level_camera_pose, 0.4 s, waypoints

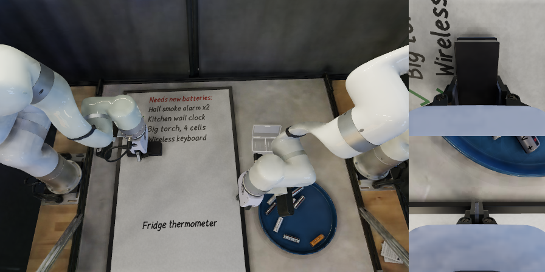R 113 953 229, -15 99 -1, 4 0 -100, 0. L -227 947 405, -1 100 0, 4 0 -100, 44. Camera 979, -1 90 43, 100 1 0
R528738307485599499504500400000 L443737351499600500504500400044

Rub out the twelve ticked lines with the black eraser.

L446737351500600500504500400040
